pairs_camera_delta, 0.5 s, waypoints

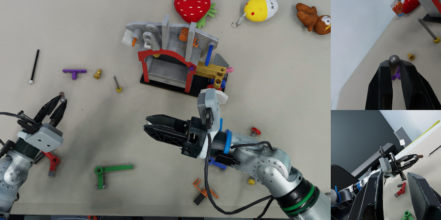R -25 26 491, -96 -28 4, 18 -51 84, 29. L -229 -18 608, 43 -82 37, 60 56 57, 11. Camera 663, 0 -36 -93

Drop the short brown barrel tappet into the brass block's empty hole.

R: position x=-10 y=+4 z=+0 rotation rx=-4.9 ry=-4.4 rz=-4.3 grip=-1 | L: position x=+27 y=+13 z=-24 rotation rx=+17.0 ry=-10.3 rz=+14.3 grip=-11
